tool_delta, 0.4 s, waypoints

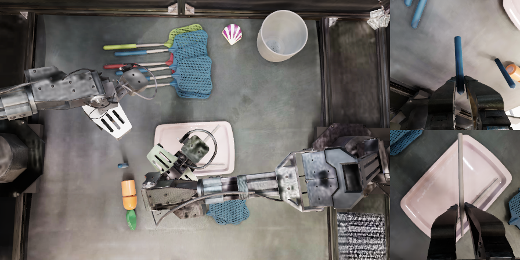R 14 784 0, 33 88 33, 73 -2 -68, 7. L -196 738 93, -14 98 -14, 67 -1 -74, 11. Camera 854, 4 99 10, 100 -4 0

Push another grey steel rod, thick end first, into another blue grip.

R519509479520499466493 L511495490501531525489
